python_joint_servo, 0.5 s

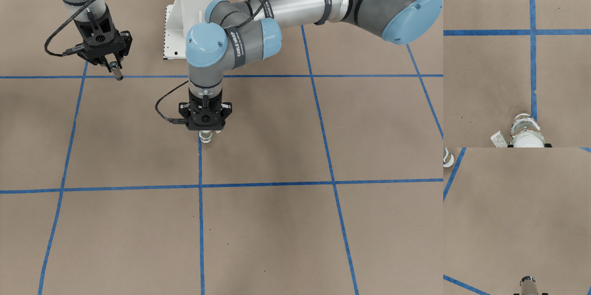R joints 29 -72 130 -108 110 45, 315 -230 193, 0 0 -100, 38 -93 0, 26. L joints -31 -143 -86 -84 -111 -68, 450 12 106, 0 0 -100, -2 -100 0, 34. Camera 841 5 812, -41 6 -91, 5 100 5
right.servo_j([0.514, -1.253, 2.272, -1.880, 1.915, 0.779])
right.gripper.move(0.026)
left.servo_j([-0.541, -2.496, -1.493, -1.472, -1.943, -1.180])
left.gripper.move(0.034)

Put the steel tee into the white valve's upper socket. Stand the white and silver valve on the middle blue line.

right.servo_j([0.526, -1.182, 2.238, -1.920, 1.922, 0.770])
right.gripper.move(0.000)
left.servo_j([-0.532, -2.497, -1.468, -1.497, -1.937, -1.188])
left.gripper.move(0.000)
